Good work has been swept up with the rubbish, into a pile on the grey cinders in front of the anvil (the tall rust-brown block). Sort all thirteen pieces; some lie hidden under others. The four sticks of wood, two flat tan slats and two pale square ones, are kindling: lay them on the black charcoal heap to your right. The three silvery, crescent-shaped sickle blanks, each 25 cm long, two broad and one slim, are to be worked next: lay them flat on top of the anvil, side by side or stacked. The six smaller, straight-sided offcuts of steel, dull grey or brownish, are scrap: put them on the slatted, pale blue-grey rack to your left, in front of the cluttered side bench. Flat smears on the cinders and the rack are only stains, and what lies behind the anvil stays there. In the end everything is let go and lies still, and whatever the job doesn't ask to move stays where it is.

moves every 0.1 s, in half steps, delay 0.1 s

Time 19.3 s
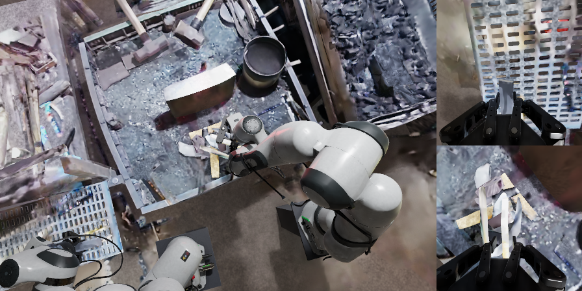C579 R527804314486599504531501595044e580645269 L377770204503600501474500597035e462625186

R502494500
R502494498
R502496498
R504498496
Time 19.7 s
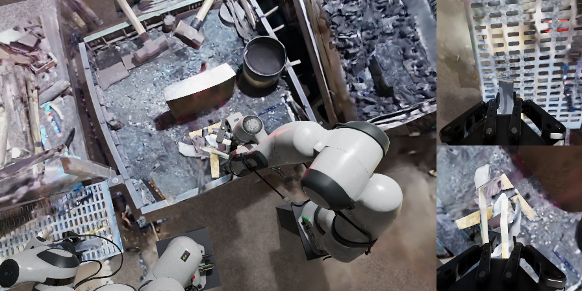C579 R527803314486599504531500595044e580645269 L377770204503600501474500597035e462625186

R504500496
R506500496
R506500496
R504500496
hold
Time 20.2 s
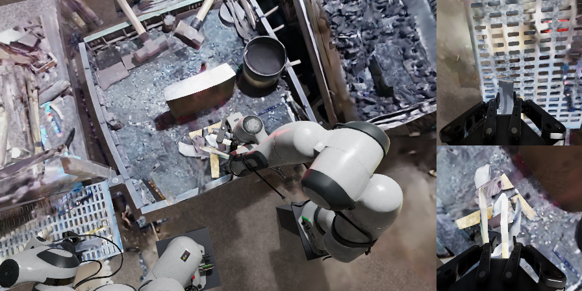C579 R527803314486599504531500595044e580645269 L377770204503600501474500597035e462625186

hold
hold
hold
R498506498 L500500500500500500518
R496510496 L500500500500500500518
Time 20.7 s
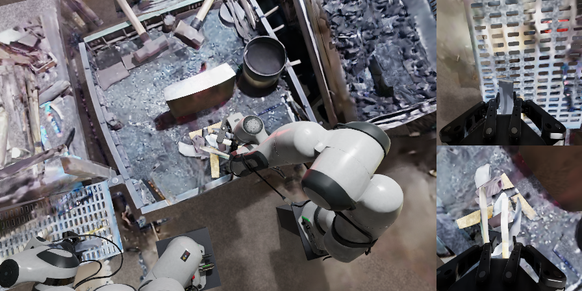C579 R527803314486599504531500595044e580644269 L377770204503600501474500597035e462625186

R494516496 L500500500500500500518
R492522496 L500500500500500500513
R492526500
R492532502
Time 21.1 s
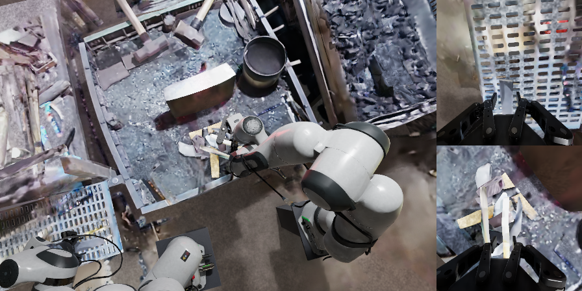C579 R527803313487599504531501595044e580644269 L377770204502600501474500597054e462625186

R492534504
R490534506
R488534508
R486534510
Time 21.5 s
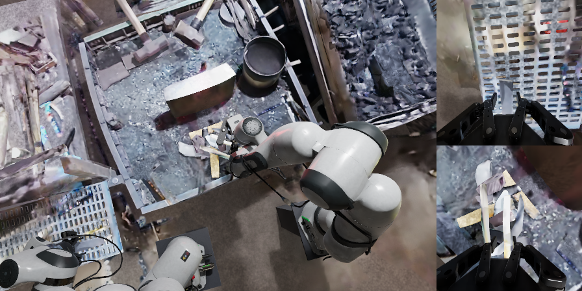C579 R528805312487599503531501595044e579645269 L377770204502600501474500597054e462625186

R484534512
R482534512
R480534514
R480534514
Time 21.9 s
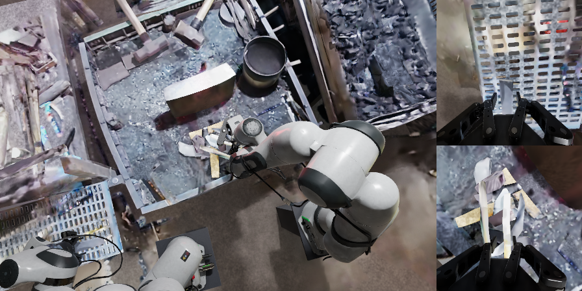C579 R528807312488599503531501595044e578646270 L377770204502600501474500597054e462625186

R480536514
R480536512
R480536512
R480536512
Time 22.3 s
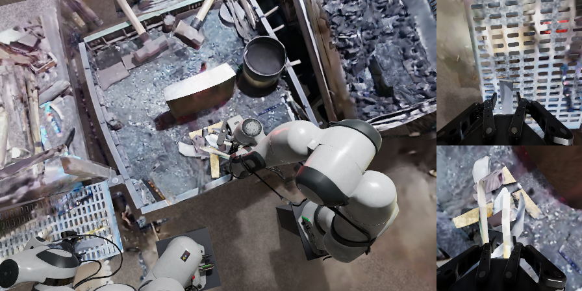C579 R528808312488599503531501595044e578648271 L377770204502600501474500597054e462625186

R478536512
R478532512
R480528512
R480524512
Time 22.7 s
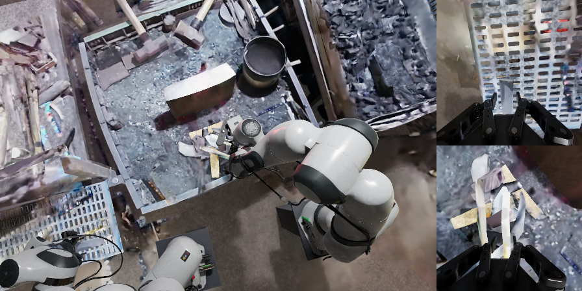C579 R528810312488599503531501595044e577649272 L377770204503600501474500597054e462625186

R482522512
R482522510
R482522510
R484522508
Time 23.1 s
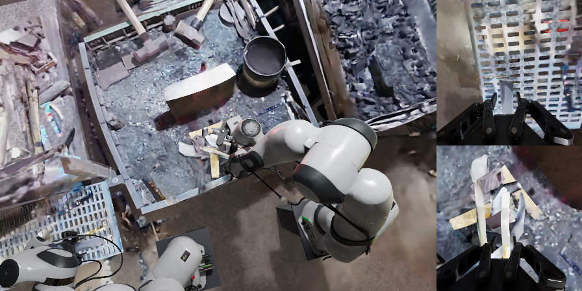C579 R527811313487599503531501595044e576650273 L377770204503600501474500597054e462625186

R488518506
R492510502
R496502502
R500496500
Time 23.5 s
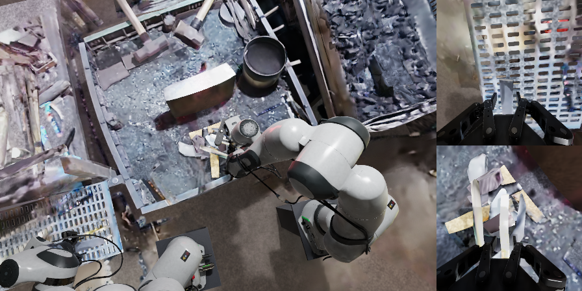C579 R525814314487599504531501595044e574652274 L377770204503600501474500597054e462625186

R502492500
R504492500
R504492500
R504492500
R506492500
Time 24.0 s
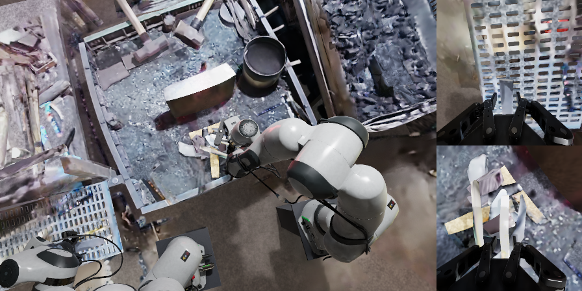C579 R525814314486599504531500595044e574653275 L377770204503600501474500597054e462625186

R506492500
R506492500
R506494498
R506496494
R506498492
R504500492
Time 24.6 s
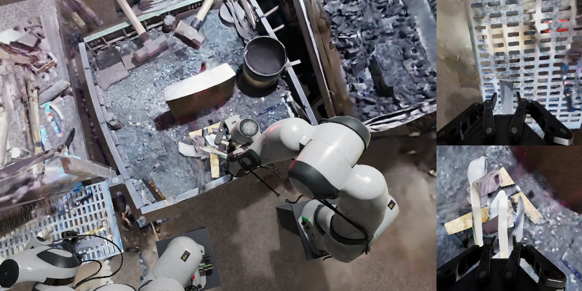C579 R525813315486599504531500595044e575652275 L377770204503600501474500597054e462625186

R502500494
hold
hold
R500500500500500500460
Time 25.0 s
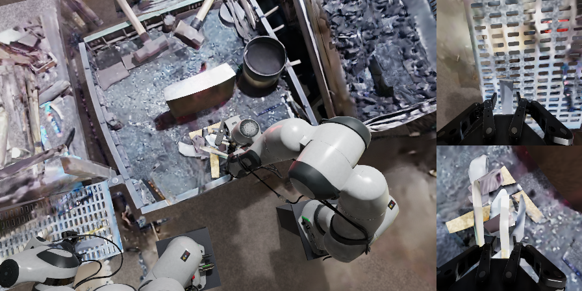C579 R525813314486599504531500595044e575652274 L377770204503600501474500597054e462625186

R500500500500500500460
R500500500500500500460
R500500500500500500476
R500500500500500500478
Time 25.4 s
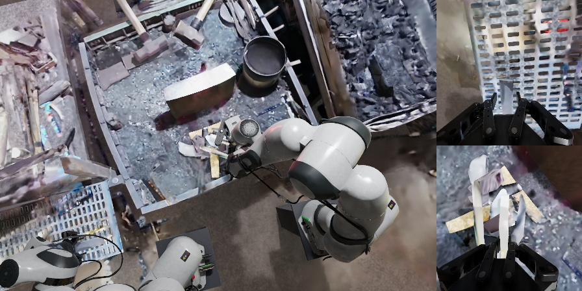C579 R525813314486599504531500595022e575652274 L377770204503600501474500597054e462625186

R500500500500500500478
R500500500500500500478
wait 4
R500472500
R500444500
R502426500498500492490
R504418498496502482490
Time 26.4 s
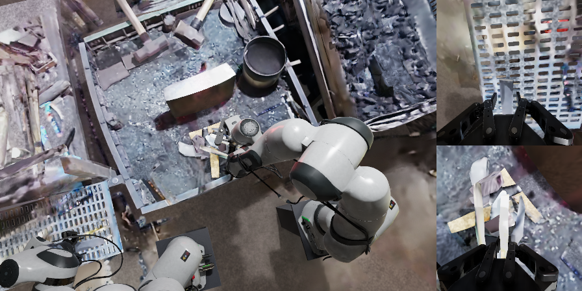C579 R525810314486599504530501595022e576650272 L377770204503600501474500597054e462625186

R506420498493502472490
R500428498491502466490
R490454500495500476490
R486478506498500486490
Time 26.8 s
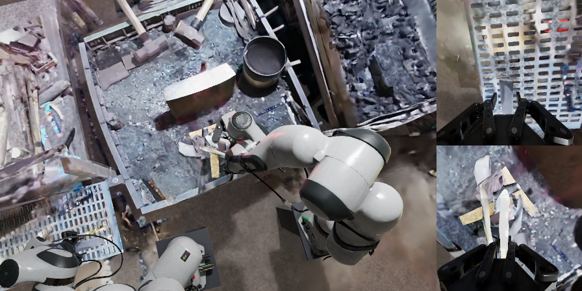C579 R527799313499600499531501595022e578642264 L377770204503600501474500597054e462625186

R488498510502500494490
R494510512
R494510512
R492510510
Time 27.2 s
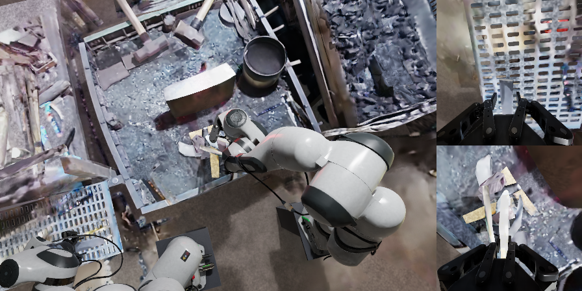C579 R527796313502600498531501595022e578641261 L377770204503600501474500597054e462625186

R490510508
R488510508
R490508506
R494506506
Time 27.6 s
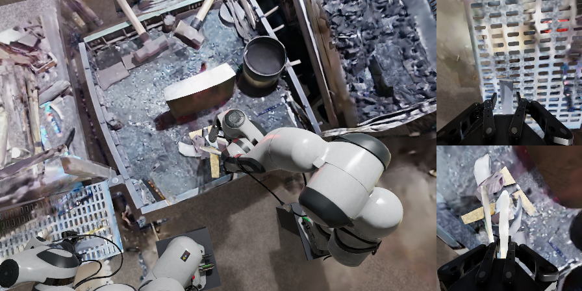C579 R526797313503600499531500595022e577642261 L377770204503600501474500597054e462625186

R498502504
hold
R502496500
R502496498
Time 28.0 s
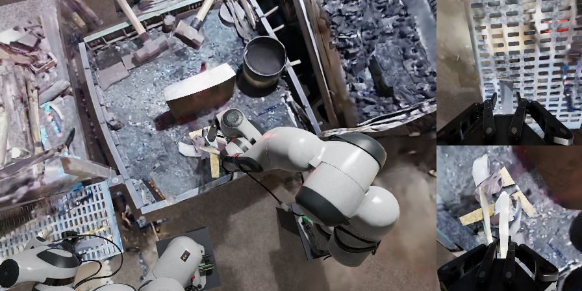C579 R525798314504600499531500595022e576643261 L377770204503600501474500597054e462625186

R502496498
R502496498
R502496498
R502496498
R502496498
R502496498
R502496498
R502496498
R502496498
R502496498
R502496498
R502496498
R502498498
R504500498
R504500496
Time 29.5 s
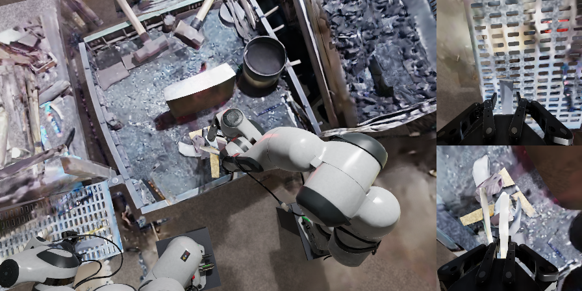C579 R525797314504600499531500595022e576642261 L377770204503600501474500597054e462625186

R502502498
hold
hold
hold
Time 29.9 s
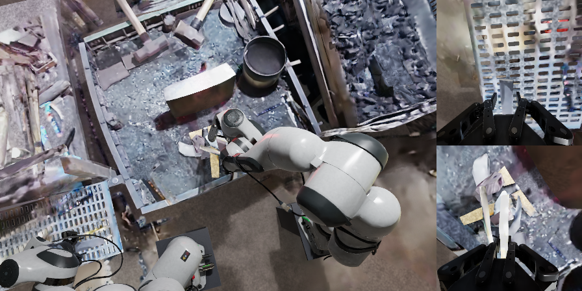C579 R526797314504600499531500595022e577642261 L377770204503600501474500597054e462625186

R518488510500504500490 L502470502500500500507
R538476519500508502490 L502440502500500500507
R571456532500516502490 L526404521500508500506
R595438544500520504490 L551374539500518502500
R615424549500522504490 L587372566498530504500
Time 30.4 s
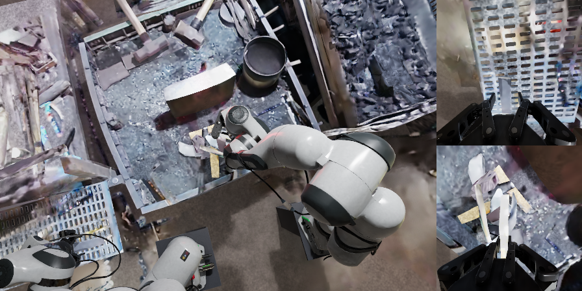C579 R531795317503600499536500593022e580640261 L378764207504600501477500597060e467625184

R625416551500524504490 L616384583498538506500
R629412549502524504490 L636410595498542506500
R627412549502524504490 L646434601498546506500
R625414549502524504490 L646456605496544506500
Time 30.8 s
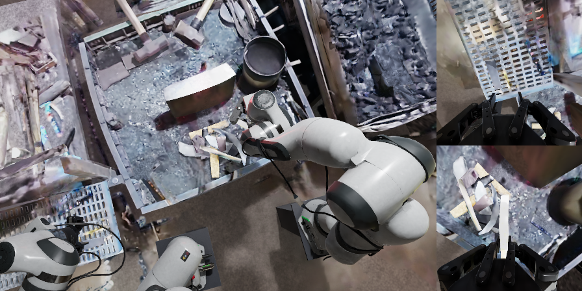C579 R550783326501600500548500587022e593633258 L392748221504600501497499600060e485628173

R623416549502524504490 L643466611498544504500
R623418551502524504490 L641478617498542502500
R623418553502522504490 L639484621500540502500
R625422555502522504490 L637490621498536502500
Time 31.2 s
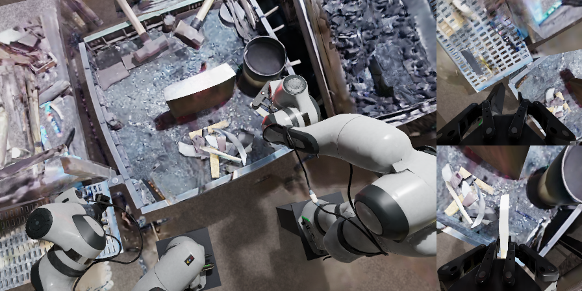C579 R569771335500600501561499580022e605628252 L412743239502600499523501597060e492632163

R625426555502524504490 L635494619498534504500
R627432557502524504490 L635504615496528506500
R629438561502524504490 L633516615496524508500
R631444565504524502490 L631532615496522510500
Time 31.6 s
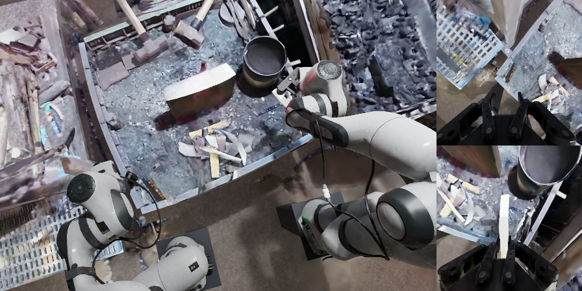C579 R589761342498600502571500570022e615626247 L433743257499600498541502591060e489632161

R636450569504524500490 L629548615494520510500
R640458569502524498490 L631562613492522508500
R642464571502524498490 L633574611492524506500
R644472571500524496490 L634584607494530502500
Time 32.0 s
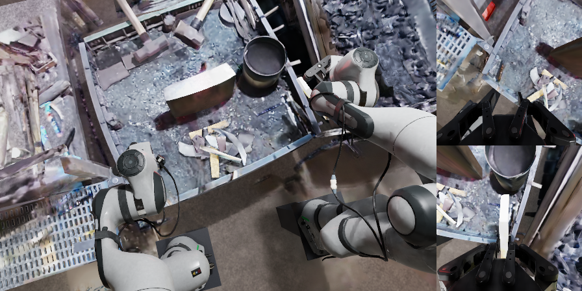C579 R611754350497600505581500559022e619626245 L453749272492600498553506584060e484628170

R646482575500524496490 L636592605494534498500
R648496577500524496490 L638596601496542494500
R648506579498524496490 L636596599496548492500
R648514581498524496490 L634598599498556492500
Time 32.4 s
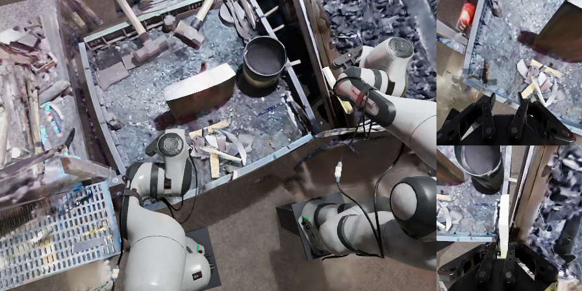C579 R633749356498600507588498547022e621626248 L473761286492600499569506572060e479625191

R646516583498524496490 L630598599498564492500
R640520581498522494490 L628598599498564490500
R632520579498522494490 L626598599498562490500
R616532575498520496490 L616598591498556492500
